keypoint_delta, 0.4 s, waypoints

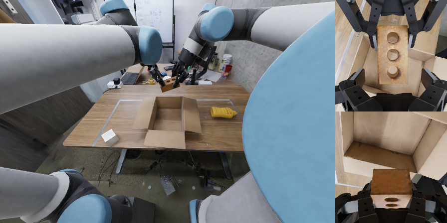R 25 276 477, -46 88 -11, 24 0 -97, 48. L -35 255 463, 45 89 11, 23 0 -97, 85. Camera 615, -1 72 69, 100 2 0

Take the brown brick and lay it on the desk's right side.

R500500500509500461491500539 L491483499499500504501500495
